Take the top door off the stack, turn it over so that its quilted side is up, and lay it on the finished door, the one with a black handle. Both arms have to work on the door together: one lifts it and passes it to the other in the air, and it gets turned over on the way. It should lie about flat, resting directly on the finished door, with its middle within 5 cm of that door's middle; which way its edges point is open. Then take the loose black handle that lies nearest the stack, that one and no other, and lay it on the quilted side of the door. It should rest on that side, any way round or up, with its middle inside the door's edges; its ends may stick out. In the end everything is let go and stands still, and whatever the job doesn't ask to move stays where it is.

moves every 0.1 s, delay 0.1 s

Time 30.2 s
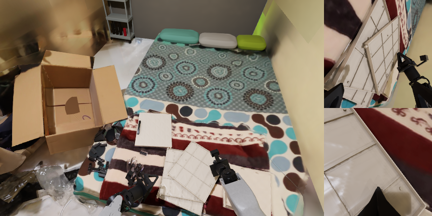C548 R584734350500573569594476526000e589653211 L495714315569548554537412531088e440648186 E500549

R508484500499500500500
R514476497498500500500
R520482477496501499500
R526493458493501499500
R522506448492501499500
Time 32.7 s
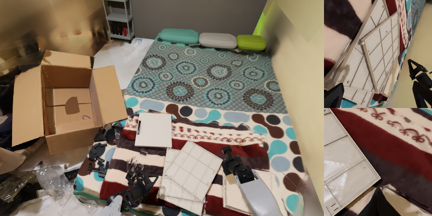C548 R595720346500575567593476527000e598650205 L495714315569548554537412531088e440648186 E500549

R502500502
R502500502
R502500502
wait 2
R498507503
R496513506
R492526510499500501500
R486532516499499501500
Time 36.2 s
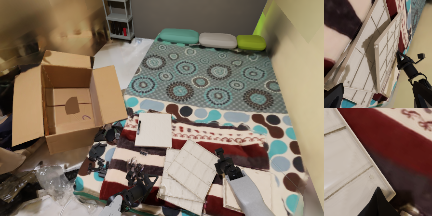C548 R592738353499574567594477527000e592652217 L496714316569548555537412531088e441649188 E500549

R499504498 L526509520507500494500
R499504498 L535512528509500492500
R499504498 L540513531508500492500
R499503498 L538511531507500494500
R499503497 L530510528504500497500
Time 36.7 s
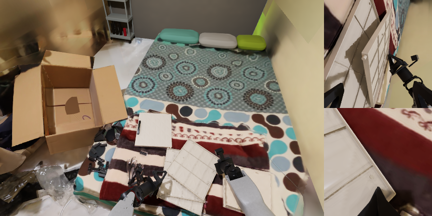C548 R592738353499574567594477527000e592652217 L510720326574532560526405518088e447652199 E500549

R499504497 L525509524
R499504498 L523507520
R499504498 L523507518
R499503498 L518505513
R499503498 L513503510
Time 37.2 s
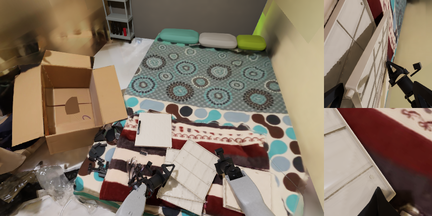C548 R592738353499574567594477527000e592652217 L519724335574531560526405518088e455653210 E500549

R499503498 L506500505503500499481
R499503498 L503499501504500499481
R499503498 L500499499505500499470
R499503498 L500498498505501499481
R499503498 L502497498505502498470
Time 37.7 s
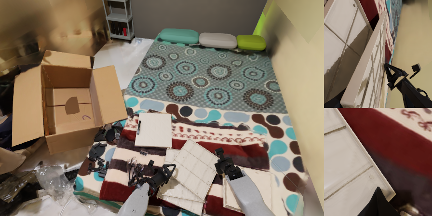C548 R592738353499574567593476527000e592652217 L521724336574527562525404512049e456654213 E500549

R499504498 L502496498506501498481
R498504498 L501496499506501498470
R498504497 L501494501506501498481
R498505497 L501497501503501499480
R498505496 L501498502502500500488
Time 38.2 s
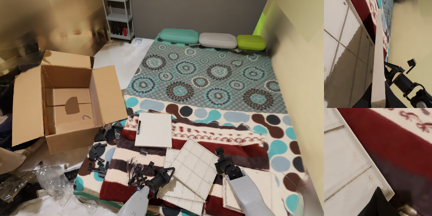C548 R592737353500574568593476526000e592652217 L522723335576520562522403504012e455654212 E500549

R498505497 L501498502501500500488
R498505497 L501499502501500500488
R498505496 L501499502
R498505497 L501499502
R498505497
R498505497
R498505497
R498505497
R498505496
R498505496
R498505497
R498505497
R498505496
R498505497
R498505497
R498505496
R506502496499499501514
R514499495500499501506
R534491493501500501507
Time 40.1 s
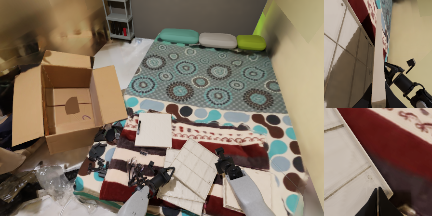C548 R593737353499574567593476527004e593652217 L522722335576519562522403503012e455654213 E500549

R552484492503501500500
R568476495504501498510 L500497499500501498490
R578467503507501496508 L500492498500501497490
R570459501511501496514 L500480498500500493490
R561454497514501497511 L501472498500500490490
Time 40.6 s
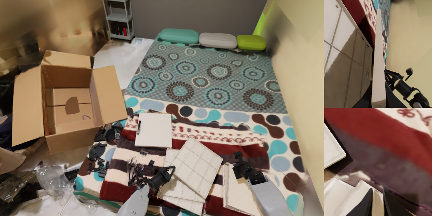C548 R621730347499572570594476526018e606648208 L523717337576516563519402502012e455653212 E500549

R543451488519500497520 L501468501501500494490
R523468484514500497515 L501483499
R514469478515500498508 L501479502501500499490
R508472489514500499500 L500488500
R497459490519502497512 L502475510503498505490
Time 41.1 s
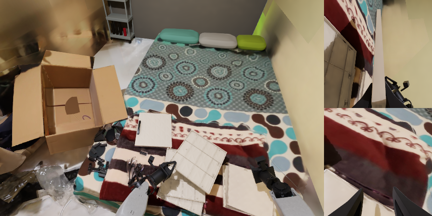C548 R633715337501554584593469519038e610644193 L523705338576511564515401500012e454653209 E500549

R478452487524502496512 L505468518504497514490
R450458494522500498509 L507457526506496518490
R435484495513499499500 L508453530507495519490e512503504
R431489505510500500500 L508457530507495520490e515503508
R435481513511501500500 L512457528507495519490
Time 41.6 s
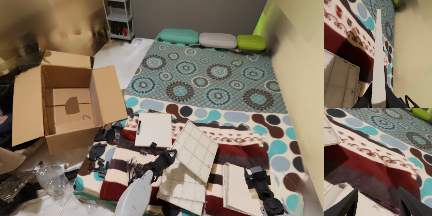C548 R611706332504532595592463509051e599645181 L522690350562533571549413497012e456653210 E500549

R438479516511501499500 L513455528507496519490
R438481514511501499500 L512455529507496520490
R437483513511500500500 L510455531507496520490
R437483512511501500500 L511456531507496521490
R439483513510501499500 L512458528506497520490
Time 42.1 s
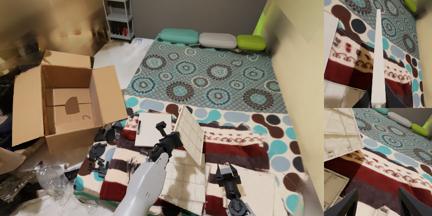C548 R581702334504520598592460504051e584648180 L525672363542545579577436496012e461653219 E500549

R439485513510501500500 L511460527506497518490
R442485512510501500505 L508470520505498512490e515497524
R447486512509501500505 L506480514503499508490e512498516
R462487511507501500500 L505494505500500504490
R478488510506501501500 L501502501
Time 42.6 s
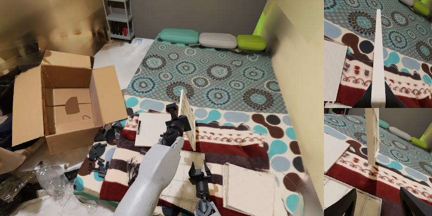C548 R549699336504510599591459500055e569650184 L528656374527547584590456496012e466652232 E500549

R495488508505502500500e504504508 L501504499
R505490506504502500500e510503506 L501503499
R509491506503501499500 L501503499
R509492506503501500500 L501503499
R507491506503501500500 L501503499
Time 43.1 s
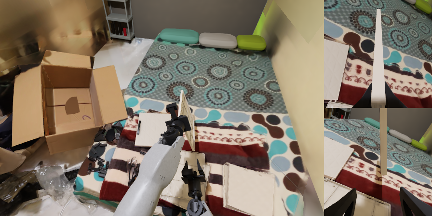C548 R543698336505508600592460498055e567650186 L528656374526548583590457496012e466652232 E500549

R507491506504501500500 L501502499
R506494505 L501502499
R503496503 L501502499
R501499501
R501500500
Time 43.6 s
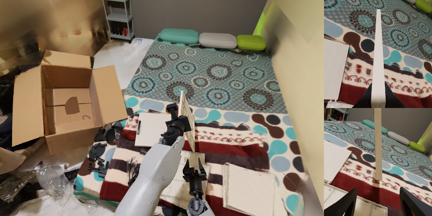C548 R545697338506506600592460497055e567651187 L529657373527549583590457496012e466652232 E500549

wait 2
R500500507
R500499513
R500496528500501499494
R501496538500501498494
R501497540501501499491e506508538
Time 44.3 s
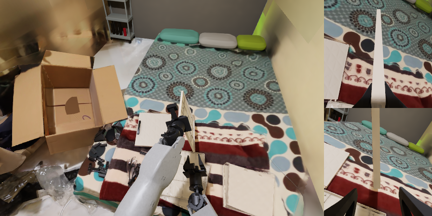C548 R546696344507505600591459496051e567652192 L529657373527549583590457496012e467652232 E500549

R501498538501500500495e507507537
R500502527
R504502519
R502504508499501500460
R500506501499500500460
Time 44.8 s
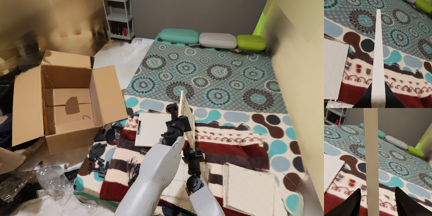C548 R546693359507503600591458495028e568654206 L529657373527549583590457496012e467652232 E500549

R498505499499500500472e504502501
R500504499500500501490 L498501501
R502503499500501501490 L499502501
R501503499499501500490
R500503500
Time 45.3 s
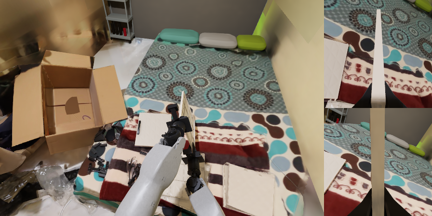C548 R545694359507504600591458495012e568654206 L530657373527549583590458496012e467652232 E500549

R501502500
R501502500
R500502500
hold
R500502499
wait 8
L499501500500499500536
L499501500500499500536
L501503498500501501530
R497498501 L504507496499502501510
R498498501 L502508496
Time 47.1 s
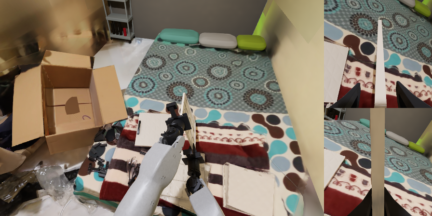C548 R546696358508506600591459495012e568654206 L528655374526547585590456496046e467651232 E500549

L502506497
L501504498
L501503499
L499499494501499500500
L497496489503499500500
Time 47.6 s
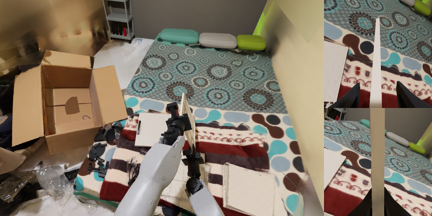C548 R545696358507506600591458496012e568654205 L529655374526547584590457496046e466652231 E500549

L492491477506497500500
L487487469508496500500
R498500502499499504490 L478497463504496500500
R496499503498499507490e504502501 L473508461499496500500
R492497505496499515490e500501500 L469518465495497501500
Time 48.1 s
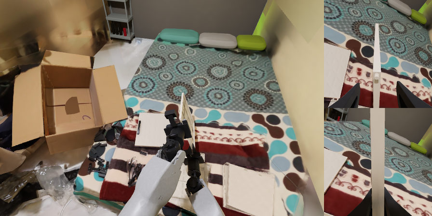C548 R545695358506507600592461497012e568654205 L525650361523540589590457496046e462653219 E500549

R487496506493497520490 L466525469493498501500
R484495507492496524490 L466527471491498501500
R484494507492498526490 L466527471491498501500e488499467
R480495506491497526490 L469525469491499501500
R479495506490497526490e495501504 L470527468491499501500
